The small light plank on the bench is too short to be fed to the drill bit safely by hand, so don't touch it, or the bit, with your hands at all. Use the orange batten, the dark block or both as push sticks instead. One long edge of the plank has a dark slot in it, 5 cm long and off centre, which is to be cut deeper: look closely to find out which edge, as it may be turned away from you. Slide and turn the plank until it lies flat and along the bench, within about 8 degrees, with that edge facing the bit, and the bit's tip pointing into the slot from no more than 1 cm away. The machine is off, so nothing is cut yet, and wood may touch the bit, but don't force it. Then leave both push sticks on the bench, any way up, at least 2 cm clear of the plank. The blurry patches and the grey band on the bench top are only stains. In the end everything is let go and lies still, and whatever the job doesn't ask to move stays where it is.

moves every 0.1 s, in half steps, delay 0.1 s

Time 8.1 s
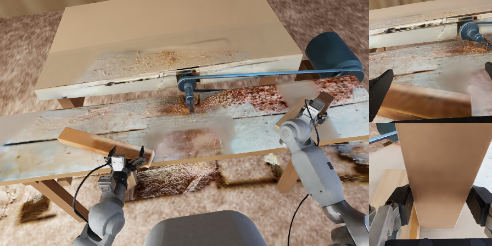C553 R632714429562544565572500430055e611706295 L436699382504523597600499496100e393716234

R462500553498472500490
R460500551498472500490e523466510
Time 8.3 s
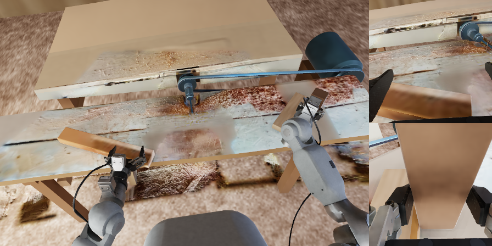C553 R628714435555544571579500438055e612704295 L436699382504523597600499496100e393716234

R454500551500472500490e525462510
R454498549500472500490
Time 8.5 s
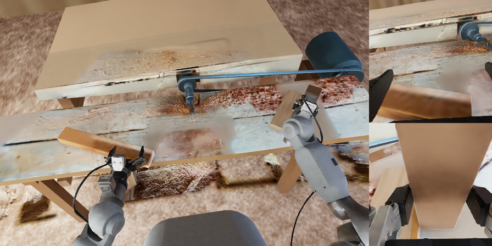C553 R623714440548544576585500447055e614701296 L436699382504523597600499496100e393716234

R449500546500470500490
R449500543500468500490
